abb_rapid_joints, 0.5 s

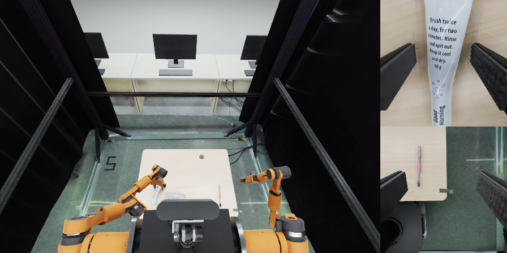R joints 121 -66 -83 -117 30 133 9, 376 -403 369, 27 2 -96, -2 -100 -2, 72. L joints -115 -103 125 -39 -6 69 -19, 478 205 19, -5 1 -100, -26 -97 0, 57. Camera -82 11 1491, 63 -4 -77, -2 -100 3
T_ROB_R: MoveAbsJ [121.2,-66.0,-82.6,-117.2,30.2,132.9,8.5], vmax, fine, tool0;
T_ROB_R: g_MoveTo 72.0;
T_ROB_L: MoveAbsJ [-114.8,-102.7,125.2,-38.7,-6.4,68.9,-19.1], vmax, fine, tool0;
T_ROB_L: g_MoveTo 56.8;

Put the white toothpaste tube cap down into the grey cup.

T_ROB_L: MoveAbsJ [-114.8,-101.6,128.8,-38.6,-9.3,68.1,-20.5], vmax, fine, tool0;
T_ROB_L: g_MoveTo 32.7;
